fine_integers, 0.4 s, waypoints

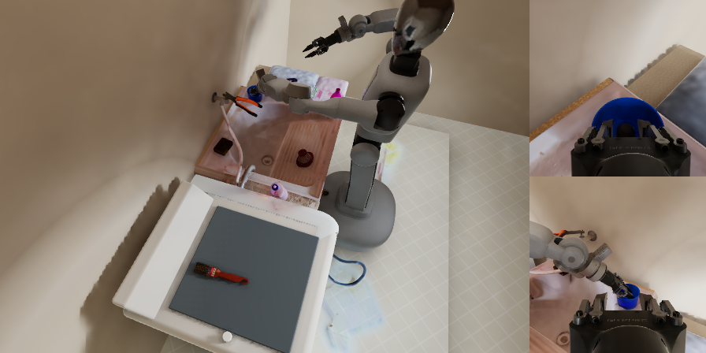R 437 -265 288, 78 46 -42, 50 -86 0, 49. L 705 -167 32, 49 -49 -72, -71 -71 0, 37. Camera 185 1154 1261, 18 -52 -84, -95 -32 0
43708,-26476,28792,-23521,-6365,-15025,4872,70539,-16707,3245,24660,-10270,10038,3720

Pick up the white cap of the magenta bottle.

43710,-26466,28813,-23534,-6349,-15020,4978,64781,-9970,13403,24147,-10196,10599,3725
